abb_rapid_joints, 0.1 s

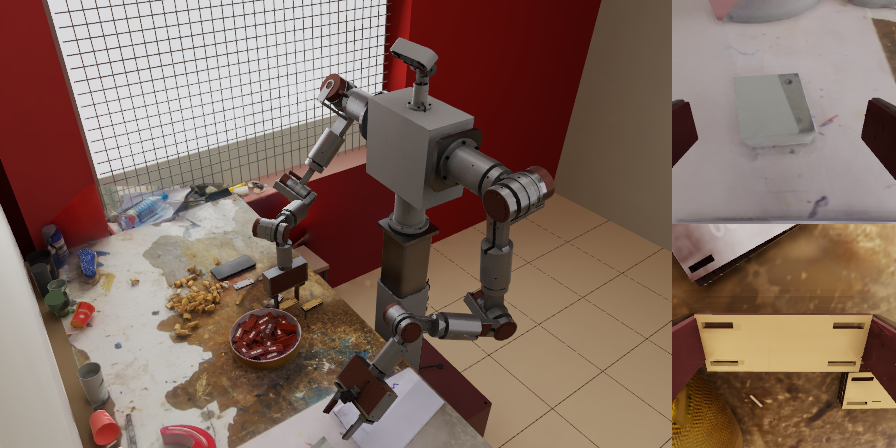R joints 130 -88 -130 -73 26 103 124, 398 -145 32, 0 -2 -100, -100 -7 0, 74. L joints -83 -87 107 -116 14 64 -18, 544 416 130, 72 1 -69, 0 -100 -2, 84. Torso joints 224. Base. Camera 997 1127 1316, -44 -70 -56, -85 53 0
T_ROB_R: MoveAbsJ [130.1,-87.9,-130.1,-72.7,25.6,103.5,123.8], vmax, fine, tool0;
T_ROB_R: g_MoveTo 73.9;
T_ROB_L: MoveAbsJ [-82.8,-87.3,106.7,-115.7,13.9,63.8,-17.7], vmax, fine, tool0;
T_ROB_L: g_MoveTo 84.0;
Set_torso [224.0];
Set_base [0.0,0.0,0.0];

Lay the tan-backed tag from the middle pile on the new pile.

T_ROB_R: MoveAbsJ [124.8,-88.5,-133.7,-81.3,24.8,105.7,130.0], vmax, fine, tool0;
T_ROB_R: g_MoveTo 62.7;
